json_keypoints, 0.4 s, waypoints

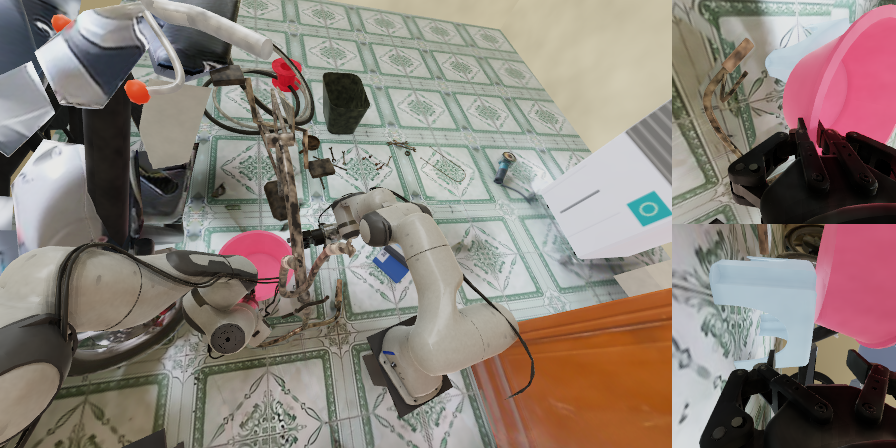R 542 -179 138, 5 100 -7, 0 7 100, 88. L 333 14 275, 43 -18 -88, 82 -33 47, 15. Camera 80 1 1229, 39 -34 -86, -38 -91 18
{"right": {"points": [535.6, -298.4, 147.2, 541.7, -182.8, 84.6, 541.4, -174.9, 191.9]}, "left": {"points": [280.9, 35.8, 381.3, 347.1, 8.4, 283.4, 318.1, 20.1, 266.9]}}

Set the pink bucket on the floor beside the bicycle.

{"right": {"points": [535.8, -298.2, 147.3, 542.0, -182.7, 84.7, 541.6, -174.7, 192.0]}, "left": {"points": [112.8, 56.0, 381.7, 181.5, 47.9, 283.1, 164.3, 50.0, 273.0]}}
